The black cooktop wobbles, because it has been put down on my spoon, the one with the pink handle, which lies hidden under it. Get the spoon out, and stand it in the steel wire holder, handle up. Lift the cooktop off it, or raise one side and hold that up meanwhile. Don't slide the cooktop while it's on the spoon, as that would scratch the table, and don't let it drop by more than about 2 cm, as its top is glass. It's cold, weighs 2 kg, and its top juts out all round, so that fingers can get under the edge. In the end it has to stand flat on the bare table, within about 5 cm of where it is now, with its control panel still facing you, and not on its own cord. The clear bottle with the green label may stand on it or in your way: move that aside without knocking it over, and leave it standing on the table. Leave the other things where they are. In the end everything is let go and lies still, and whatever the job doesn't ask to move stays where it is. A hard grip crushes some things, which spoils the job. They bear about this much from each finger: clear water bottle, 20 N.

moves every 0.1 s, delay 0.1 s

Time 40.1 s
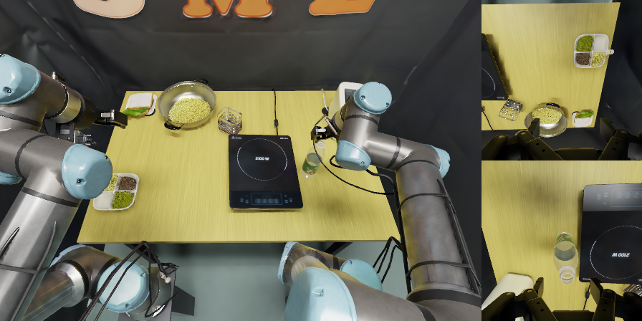C557 R573676384499594534400500498064 L410635365500588547400500501087

R497528510
R497527510
R498520507500500500472
R499513504500500500472
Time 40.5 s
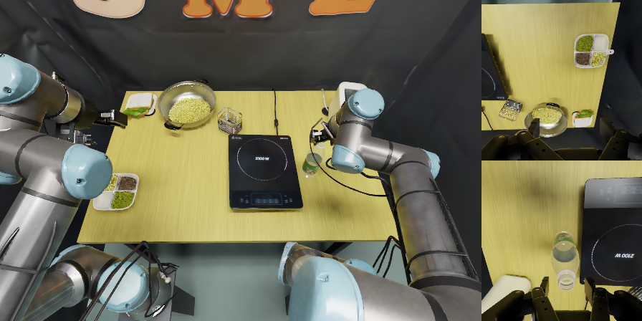C557 R572682387499594534400500498055 L410635365500588547400500501087

R499507502500500500472
R500504501
R500502501500500500486
hold
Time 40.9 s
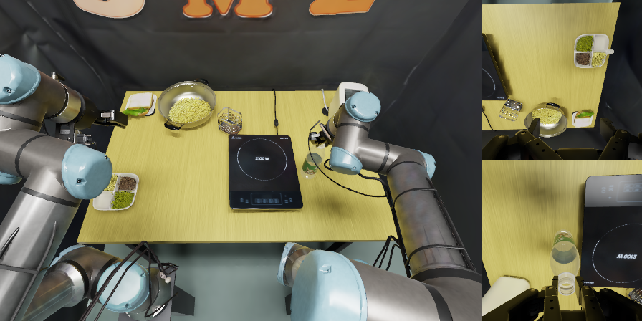C557 R572684387499594534400500498027 L410635365500588547400500501087

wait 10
R500495500
R500490500
R500477500
R501464501
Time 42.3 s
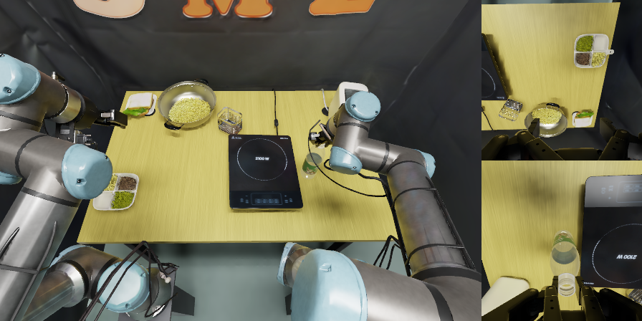C557 R572684387499594534400500498027 L410635365500588547400500501087

R508458500
R516456499
R534466497
R548476496
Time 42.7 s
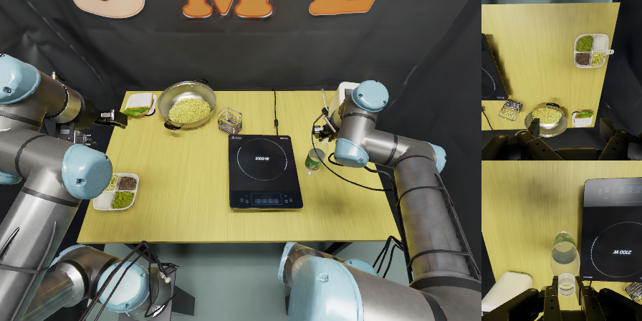C557 R574676387499594534400500498027 L410635365500588547400500501087

R564486494
R574493493
R572500493
R566505494
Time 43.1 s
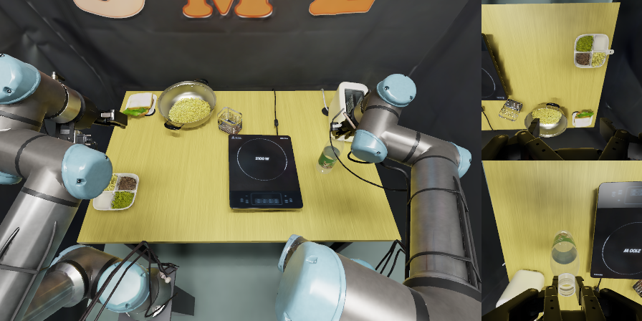C557 R587672386499594534400500498027 L410635365500588547400500501087

R549517496
R534528497
R520532498
R511533499
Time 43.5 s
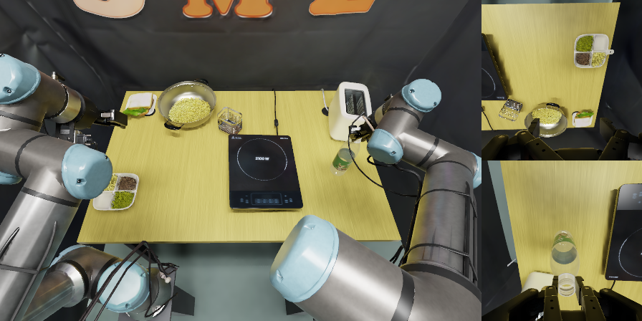C557 R600675385499594534400500498027 L410635365500588547400500501087

R506528500
R503524500
R501517500
R501511500
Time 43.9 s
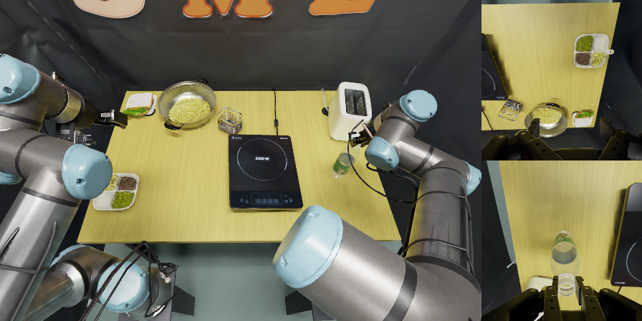C557 R602682385499594534400500498027 L410635365500588547400500501087

R500506500
R501503501
R500501501
hold
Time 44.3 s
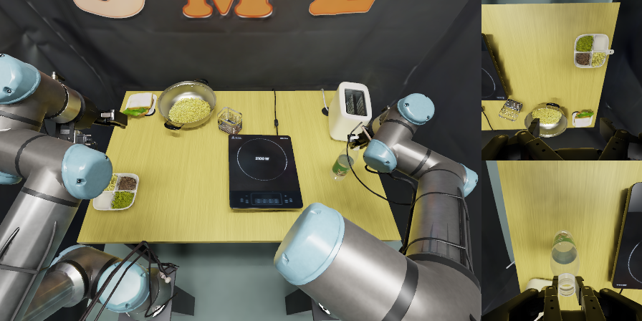C557 R602684385499594534400500498027 L410635365500588547400500501087

hold
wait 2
R500500500500500500538
R500500500500500500538
R500500500500500500538
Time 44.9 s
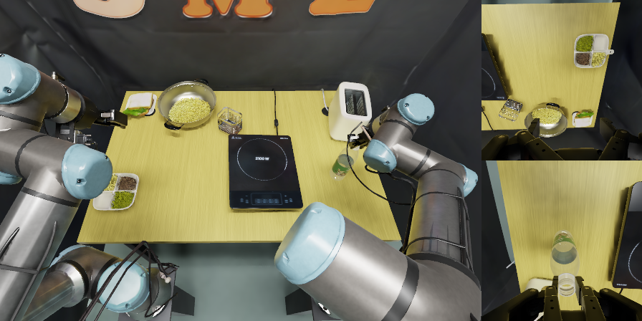C557 R602684385499594534400500498027 L410635365500588547400500501087

R500500500500500500538
R500500500500500500524
R500500500500500500508
hold
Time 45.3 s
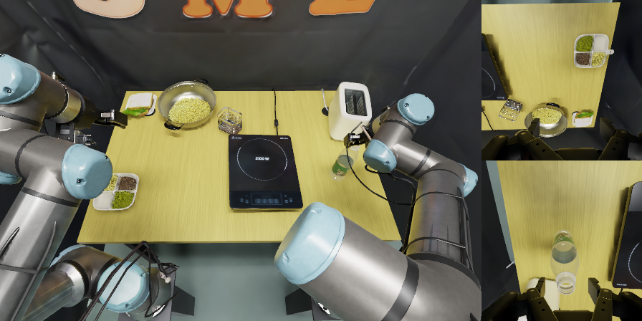C557 R602684385499594534400500498065 L410635365500588547400500501087

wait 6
R500495500
R500489500
R498476500
R497463500500500499500
R485462500499501496500
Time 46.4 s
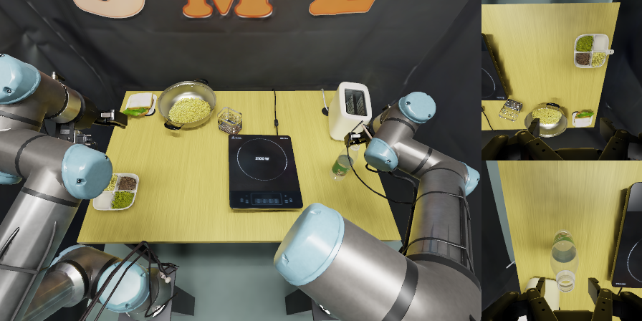C557 R602682385499594534400500498065 L410635365500588547400500501087

R475465500498501493500
R455478500496502488500
R439489499495502485500
R422498499494503481500
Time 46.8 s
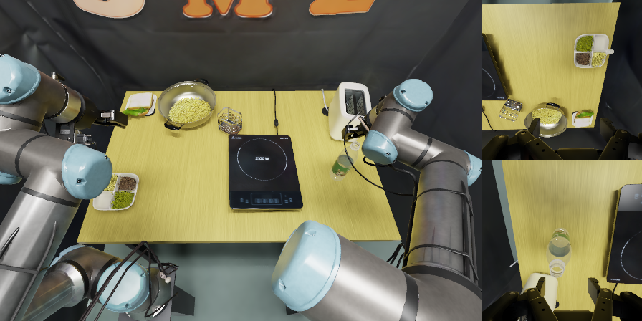C557 R596674385504595532400505499065 L410635365500588547400500501087

R411503500494503478500
R403507500494503476500
R398509500494503475500
R396511500494503475500
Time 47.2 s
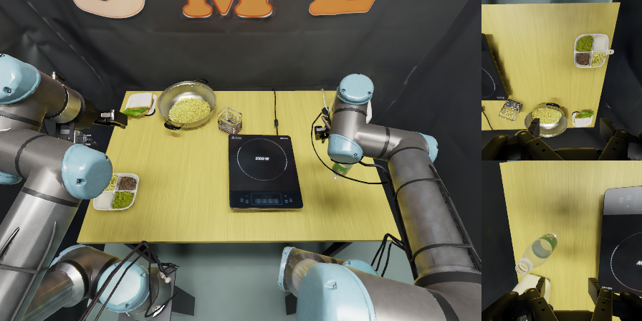C557 R576675385521594526402521501065 L410635365500588547400500501087

R395513500494503474500
R395518500494503474500
R396522500493503474500
R398529500493503474491
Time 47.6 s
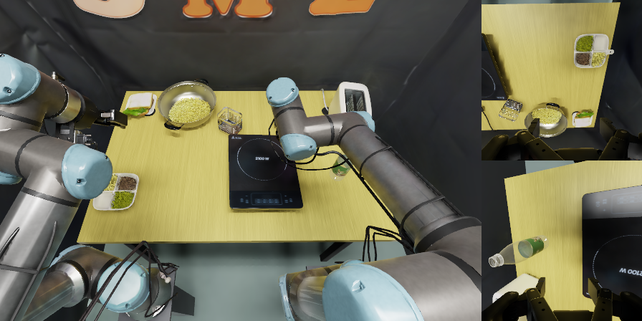C557 R548679384543588519410544501065 L410635365500588547400500501087

R399535500493503475491
R402542500494503475491
R404548499494503476490
R408554499494503476500
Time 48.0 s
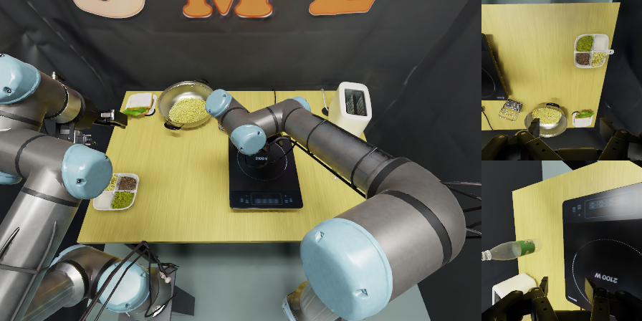C557 R527687384559580513420559501056 L410635365500588547400500501087

R411559499494503477500
R415562499494503478500
R418563499494502479500
R428558499495502481500
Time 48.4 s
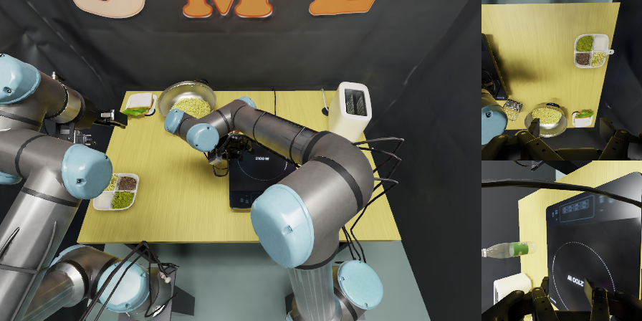C557 R503702384575566507434575499055 L410635365500588547400500501087

R437552499495502483500
R452540499496501487500
R464531499497501490500
R477520499498501494500
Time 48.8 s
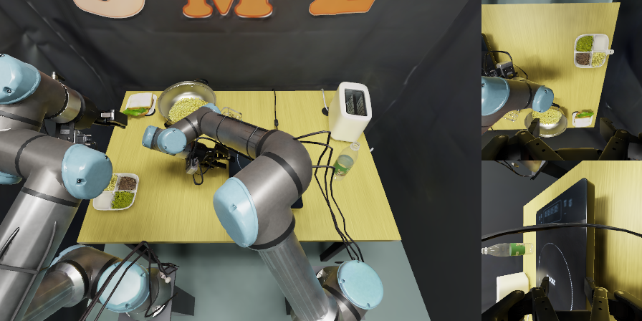C557 R490713383582556504444583497055 L410635365500588547400500501087

R486512500499501497500
R493506500
R496503500
R498501500
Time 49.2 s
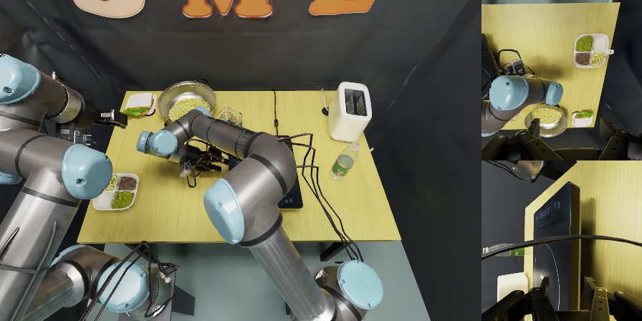C557 R485717383585553502447585497055 L410635365500588547400500501087

hold
hold
hold
hold
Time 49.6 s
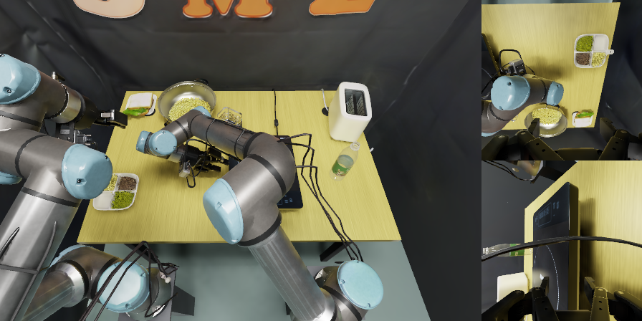C557 R485717383585553502447585497055 L410635365500588547400500501087

hold
R504502500
R507505501
R513510501
R518513502
R521514503501499500500
R524515503
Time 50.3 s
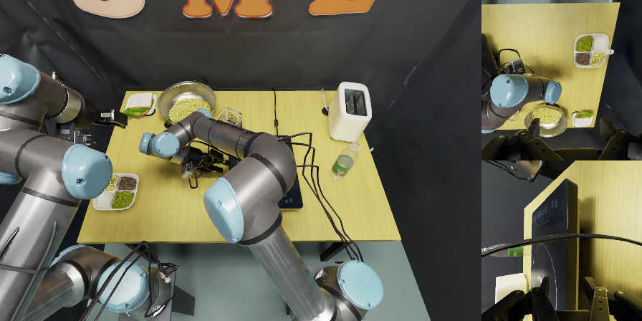C557 R487720383585553502447585497055 L410635365500588547400500501087

R522514503
R520512502
R514508502501500500460
R509504501501500500460
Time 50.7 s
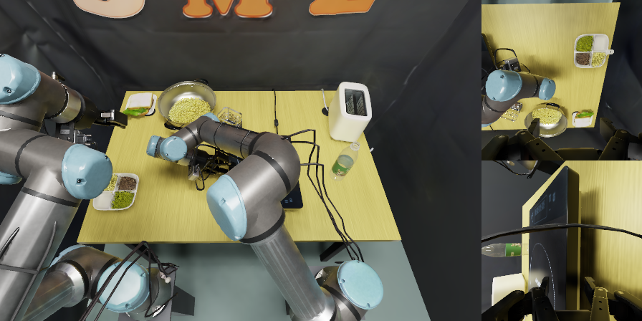C557 R492723384585553503447585497055 L410635365500588547400500501087

R505501501501500500460
R503500501
R502499501501500500460
R501498501500500500468
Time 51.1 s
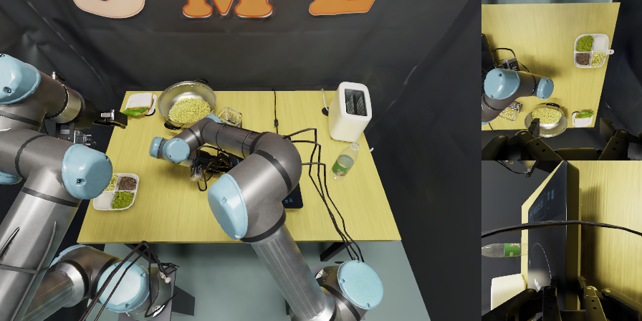C557 R494725384585553503447585497032 L410635365500588547400500501087

R501498501500500500468
R501498501500500500468
R501498501
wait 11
R502496501500500502490
R503494501500500503490
R505486501501500507490
R508480501501500510490
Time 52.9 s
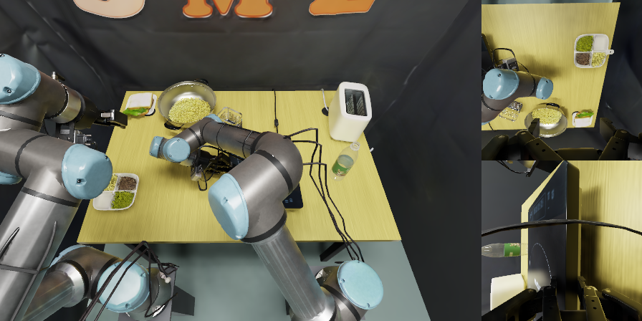C557 R494724384584554503446584497032 L410635365500588547400500501087

R511472500501500515490 L503502501499498499500
R513465500500500518490 L506505502498496498500
R517458500500500522490 L514512504496491496500
R521453500500500525490 L521519506493486493500
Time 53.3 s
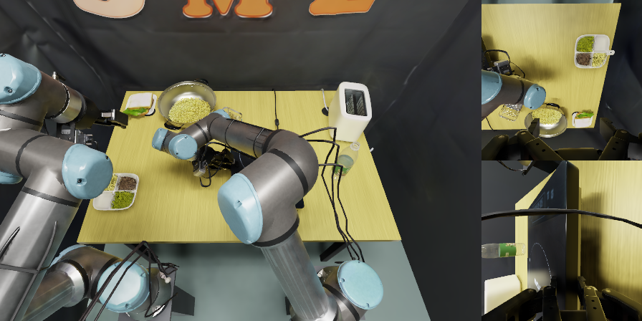C557 R496717384576564503436576497032 L411635366500589546400501499087

R526450500500500528490 L532529510489479490500
R529448500500500529490 L542538512486472487500
R533449500500500530490 L554549516482464483500
R535451500500500530490 L564557518479458480500
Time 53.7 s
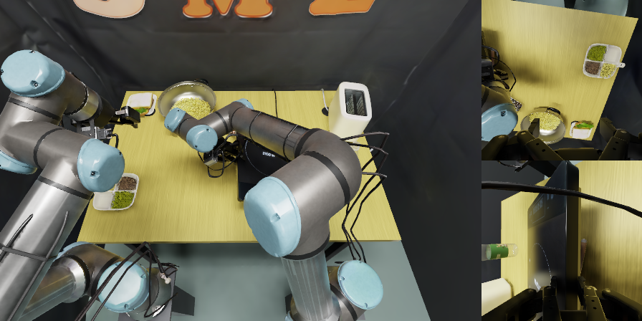C557 R503705384560580502420560497032 L419642368501593538403509480087

R538453500500500531490 L571563520477454478500
R541455500500500531490 L576567521476451476500
R543457500500500531490 L578569522475449476500
R544459500501500530490 L580570523474448475500
